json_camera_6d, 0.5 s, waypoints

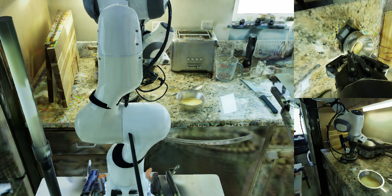R -50 -59 1337, -38 66 64, -87 -50 -1, 10. Camera 804, 0 -82 -57
{"arm": {"position": [-0.050, -0.059, 1.337], "rotation": [-0.316, 0.560, -0.766, -0.868, -0.497, -0.006], "gripper": 0.010}}

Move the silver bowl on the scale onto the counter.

{"arm": {"position": [-0.052, -0.063, 1.328], "rotation": [-0.317, 0.546, -0.775, -0.866, -0.501, 0.001], "gripper": 0.000}}
